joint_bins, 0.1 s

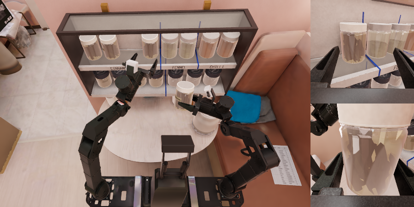R joints 19 87 -40 -57 48 25, 318 -92 629, 41 91 7, 86 -36 -37, 79. L joints -29 103 -84 -38 5 -1, 456 69 759, 87 -41 26, -43 -90 2, 98. Camera -173 23 1320, 57 1 -82, -1 -100 -3

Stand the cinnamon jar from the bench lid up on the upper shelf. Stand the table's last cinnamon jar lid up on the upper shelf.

128 128 128 128 128 128 96 131 125 134 127 111 122 255
